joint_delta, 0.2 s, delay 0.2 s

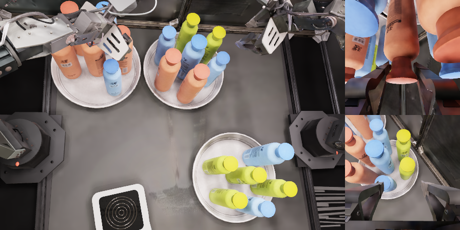R joints -35 -8 10 0 54 0, 254 -122 258, 31 46 -83, 83 -56 0, 65. L joints 40 -22 36 5 34 -3, 262 197 210, 42 -49 -77, 77 64 1, 36. Camera -109 192 846, 23 -18 -96, -5 -98 17

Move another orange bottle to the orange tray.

R500500500500500500501 L500503507501491498464
